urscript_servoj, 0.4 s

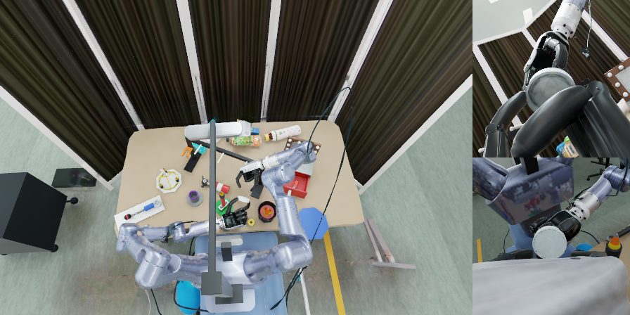R joints 102 -78 -82 -61 -84 107 98, 319 -96 264, -83 35 -45, 47 86 -21, 48, tips -12 88 136, -25 122 153, -27 73 96, -43 81 86, -57 79 69. L joints -33 -101 -19 -99 129 27 175, 270 -75 232, 83 -35 44, -5 -83 -56, 52, tips 24 79 132, 44 121 147, 37 72 85, 53 78 76, 67 77 62. Camera -114 -38 1331, 48 -2 -88, -6 -100 -1
servoj([1.7856, -1.3632, -1.4358, -1.0632, -1.4608, 1.8693, 1.7079]) # right
rq_move(135) # right
set_thumb([-0.012, 0.088, 0.136]) # right
set_index([-0.025, 0.122, 0.153]) # right
set_middle([-0.027, 0.073, 0.096]) # right
set_ring([-0.043, 0.081, 0.086]) # right
set_little([-0.057, 0.079, 0.069]) # right
servoj([-0.5813, -1.7604, -0.3377, -1.7251, 2.2572, 0.4730, 3.0463]) # left
rq_move(122) # left
set_thumb([0.024, 0.079, 0.132]) # left
set_index([0.044, 0.121, 0.147]) # left
set_middle([0.037, 0.072, 0.085]) # left
set_ring([0.053, 0.078, 0.076]) # left
set_little([0.067, 0.077, 0.062]) # left

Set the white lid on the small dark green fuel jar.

servoj([1.8218, -1.3711, -1.4433, -1.1686, -1.4762, 1.8663, 1.6315]) # right
rq_move(69) # right
set_thumb([-0.014, 0.081, 0.142]) # right
set_index([-0.025, 0.132, 0.154]) # right
servoj([-0.5810, -1.7612, -0.3389, -1.7251, 2.2576, 0.4721, 3.0474]) # left
rq_move(251) # left
set_index([0.044, 0.120, 0.147]) # left
